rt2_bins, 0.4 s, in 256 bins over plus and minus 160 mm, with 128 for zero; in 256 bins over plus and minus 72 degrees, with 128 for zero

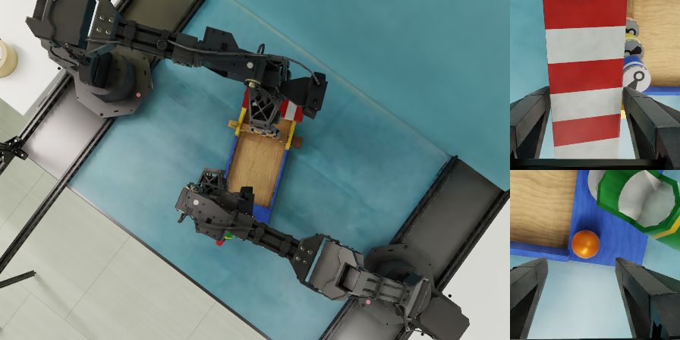R -90 31 94, 12 -23 -97, -87 -49 0, 45. L 165 56 213, 8 -22 -97, -93 -36 0, 46. Camera -27 -23 1068, 5 3 -100, 59 -81 0

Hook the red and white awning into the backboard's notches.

0 128 128 128 128 128 128 66 131 129 128 128 128 128 254
